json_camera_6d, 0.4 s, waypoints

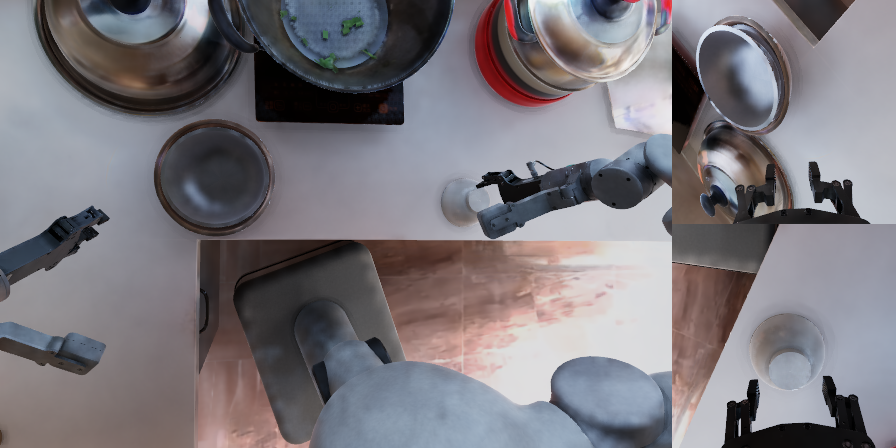R 296 -46 730, -31 7 95, -48 -87 -10, 60. L -341 4 537, 24 -40 88, -69 57 45, 31. Camera 766, 19 0 -98
{"right": {"position": [0.296, -0.046, 0.730], "rotation": [-0.818, 0.486, -0.307, -0.482, -0.871, -0.095], "gripper": 0.060}, "left": {"position": [-0.341, 0.004, 0.537], "rotation": [0.685, 0.716, 0.134, -0.686, 0.572, 0.449], "gripper": 0.031}}

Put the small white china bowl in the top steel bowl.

{"right": {"position": [0.288, -0.047, 0.770], "rotation": [-0.818, 0.486, -0.307, -0.482, -0.871, -0.095], "gripper": 0.070}, "left": {"position": [-0.341, 0.005, 0.537], "rotation": [0.685, 0.716, 0.134, -0.686, 0.572, 0.449], "gripper": 0.032}}
